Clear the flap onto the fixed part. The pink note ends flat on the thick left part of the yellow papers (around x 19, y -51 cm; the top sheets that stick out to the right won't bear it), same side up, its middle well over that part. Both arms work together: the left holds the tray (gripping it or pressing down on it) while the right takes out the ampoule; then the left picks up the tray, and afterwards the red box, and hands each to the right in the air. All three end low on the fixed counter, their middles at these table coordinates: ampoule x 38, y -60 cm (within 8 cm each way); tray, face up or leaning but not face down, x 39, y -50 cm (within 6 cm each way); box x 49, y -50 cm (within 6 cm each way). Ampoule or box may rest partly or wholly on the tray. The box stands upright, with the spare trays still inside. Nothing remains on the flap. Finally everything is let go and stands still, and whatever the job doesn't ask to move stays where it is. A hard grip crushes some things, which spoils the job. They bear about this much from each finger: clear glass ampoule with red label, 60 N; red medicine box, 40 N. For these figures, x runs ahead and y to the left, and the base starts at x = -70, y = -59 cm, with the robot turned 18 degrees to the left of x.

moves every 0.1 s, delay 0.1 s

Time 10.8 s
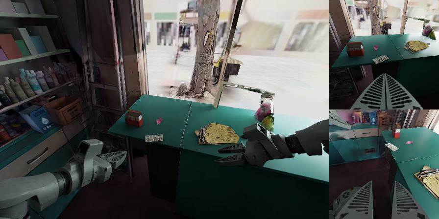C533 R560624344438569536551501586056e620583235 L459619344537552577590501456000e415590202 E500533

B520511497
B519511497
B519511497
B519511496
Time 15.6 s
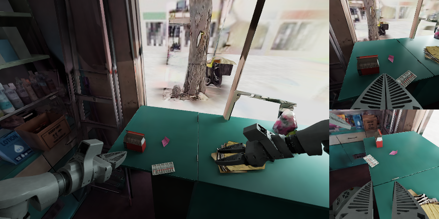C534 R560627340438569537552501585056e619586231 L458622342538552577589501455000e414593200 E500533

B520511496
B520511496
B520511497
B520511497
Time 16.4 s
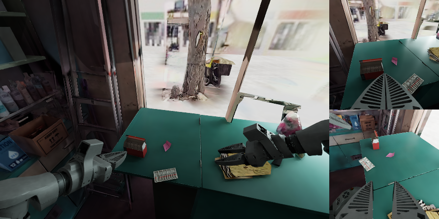C533 R558623344438569536551501586056e617582235 L456619345538552577590501455000e412589203 E500533

B520511497
B520511497
B520511497
B519511497
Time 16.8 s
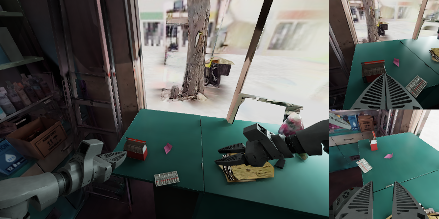C533 R557621343437569535550501587056e619580235 L456616342536552578590501457000e415587199 E500533

B519511496
B519511496
B515509497
B511507499
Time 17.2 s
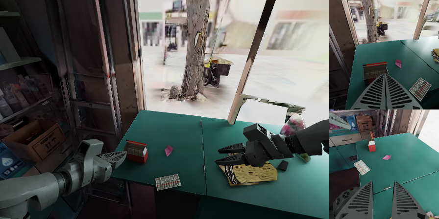C533 R557623345437569536550501586056e618582236 L455618344537552577590501457000e414589201 E500533

B507505499
hold
hold
hold
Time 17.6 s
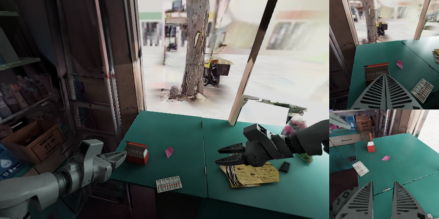C533 R558622343437569536551501586056e619580237 L456618343537552577590501456000e413588200 E500533

hold
R489503508502491495500
R478506515503482490500
R481501522505481488500
R487495525506484489500e513471547
R487494523506485490500e507477544
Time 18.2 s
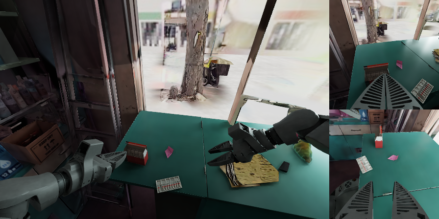C533 R548628346440577521528495596056e622575250 L456618343537552577590501456000e413588200 E500533

R487493524506485491500
R484492526506484491500
R481491528506483491500
R477490528506482491500e483494550
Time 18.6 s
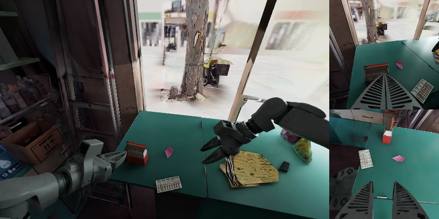C533 R543630352447584511504489599056e620571267 L456618343537552577590501456000e413588200 E500533

R475492527506482491500e481490549
R478490529507482491500
R476492526506482491500
R474496522505482491500
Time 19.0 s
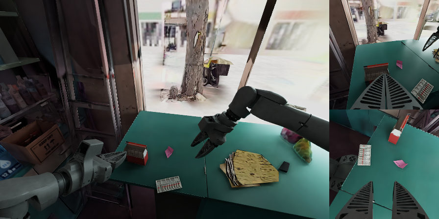C533 R534633358457590502477487596056e612568285 L456618343537552577590501456000e413588200 E500533

R477493525506482491500
R475493528506480490500
R472495529506479489500
R470493531506478488500
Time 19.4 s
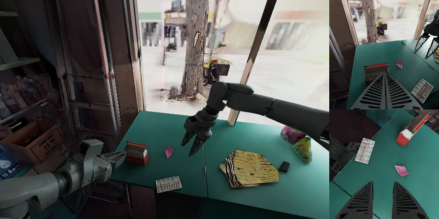C533 R525635366471596497450488586056e600559301 L456618343537552577590501456000e413588200 E500533

R470496528506477488500e451464541
R467495528506476488500
R465497527506475488500
R469505521505477488500
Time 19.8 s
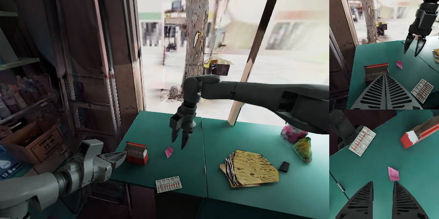C533 R515636376489599496424494565056e581549314 L456618343537552577590501456000e413588200 E500533

R474509518504480489500
R484521510502489494500e456499503
R490531504501496498500e474506499
R496519502
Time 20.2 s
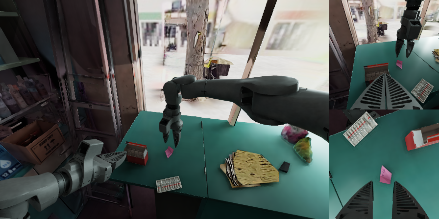C533 R509645382499600499414500551056e563547318 L456618343537552577590501456000e413588200 E500533

R497507499
hold
hold
hold
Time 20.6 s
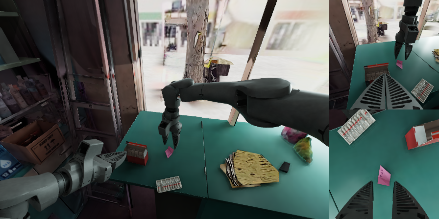C533 R508646382499600499414500551056e561549317 L456618343537552577590501456000e413588200 E500533

hold
R499514499
R499527499499499499500
R500528498499499499496
R498523498
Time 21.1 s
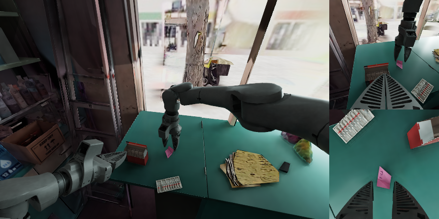C533 R507653381499600498414500551054e558552316 L456618343537552577590501456000e413588200 E500533

R500517499500499499495
R501513499e492502498
R500507500500500500495e497498500
R500500500500500500495 B500500500
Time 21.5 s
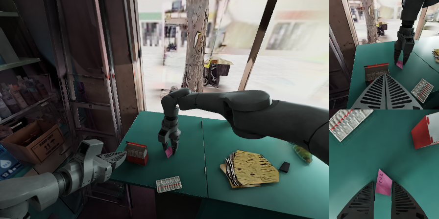C533 R507658381499600497414501551048e554555315 L456617343537552577590501456000e413588200 E500533

R500500500500500500495
R500500501500500500495
R500500500500500500495
R501500500500500500495
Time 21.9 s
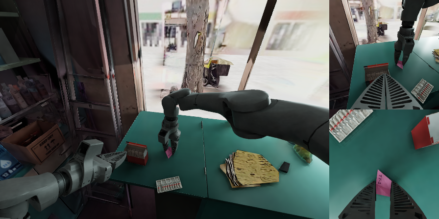C533 R507658381499600497414501550040e554555315 L456618343537552577590501456000e413589200 E500533

R501500500500500500495
R501500501500500500495
R500500501500500500509
hold
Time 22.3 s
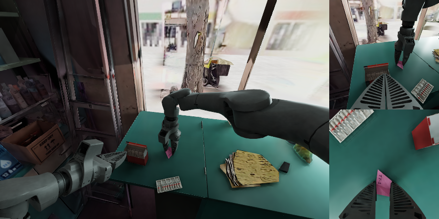C533 R507658381499600497414501550038e555555315 L456618343537552577590501456000e413589200 E500533

hold
hold
R500498500 L500500500500500500509
R500496500
R501480500
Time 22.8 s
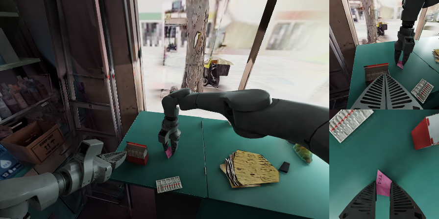C533 R507658380499600497413500550038e557553316 L456618343537552577590501456000e413589200 E500533

R502464501
R513462500501502500500
R524469496501503499500e542461509
R544482489500506499500e556460503
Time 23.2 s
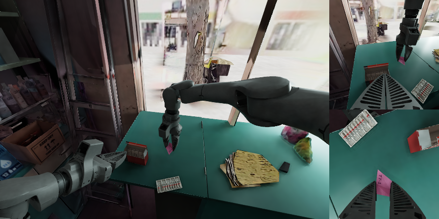C533 R511647377499600496414502551038e568544317 L456617343537551577590501456000e413588200 E500533

R555486489502507500500 Le494495499
R563492484502508500500 Le493495499
R565495482501508500500
R565496482501508500500
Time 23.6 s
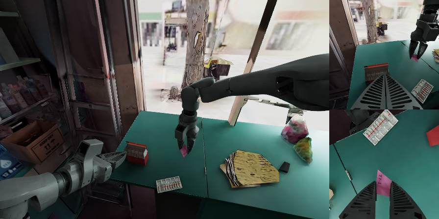C533 R534644369499600496419502559038e591533313 L456617343537552577590501456000e412587200 E500533

R564496483501508500500
R564496482501508500500e548484468
R564496482501508500500e545486465
R562494484502508500500
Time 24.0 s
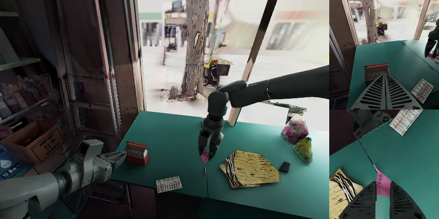C533 R559644359500600496426502567038e610529301 L456617343537552577590501456000e412587200 E500533

R561495483502508500500 Le494495500
R561496481501507500500 Le493495500
R561496481501507501500
R556500482501507501500 L520507494502498500500
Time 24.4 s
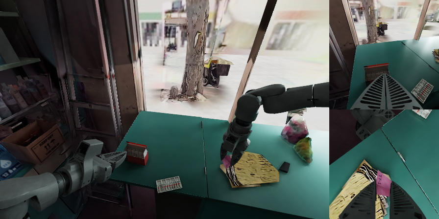C533 R584643351499600497433502574038e623528285 L456617343537552577590501456000e412586198 E500533

R550503483501507500500 L539514488503495499500
R530515490500504500500 L548516481503495498500
R513525497 L545517481503494498500
R505523499e497499507 L545517481503494498500
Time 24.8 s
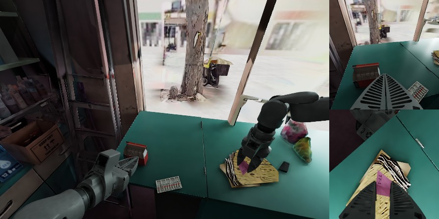C533 R597648347498600498438500578038e628530275 L474623338532547582593502462000e417584192 E500533

R503516497e498496507 L545519481503495499500
R500504504501499499523 L545519481503495499500
R501500504501500499523 L545519482503494498500
R501480502501500500513 L544519483504494498500
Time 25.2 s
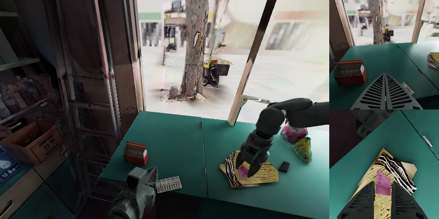C533 R597652346499600498437501578059e628529276 L493630330527542587595503469000e423584188 E500533

R500461502 L543519484504494499500
R487459502499502502500e501483497 L540520488503494498500
R473466502498503505500e498482505 L535521492503494498500
R457478503497505508500 L524524500502496499500
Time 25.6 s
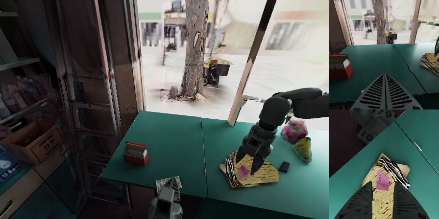C533 R592639345495600496439500579060e628526276 L511637324521537591597503476000e432589189 E500533

R444488501496507510500 L515528507
R438495498495508511500 L506530514
R437498496494508511500 L502533517
R437499496493508511500 L498521512
